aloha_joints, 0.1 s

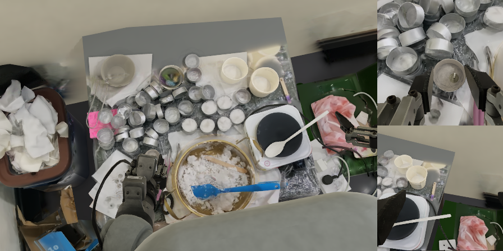R joints -116 77 74 134 19 -31 -40, 294 -343 235, 77 19 -61, 24 -97 1, 100. L joints 96 -67 -3 -118 -17 33 -21, 291 94 33, 62 -17 -77, -26 -96 0, 36. Camera 104 35 1059, 24 -4 -97, -17 -99 0
[1.679, -1.177, -0.053, -2.068, -0.303, 0.572, -0.367, 0.36, -2.019, 1.350, 1.295, 2.336, 0.327, -0.541, -0.706, 1.00]

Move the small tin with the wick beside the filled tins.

[1.687, -1.175, -0.057, -2.103, -0.307, 0.597, -0.377, 0.35, -2.019, 1.350, 1.295, 2.336, 0.327, -0.541, -0.706, 1.00]
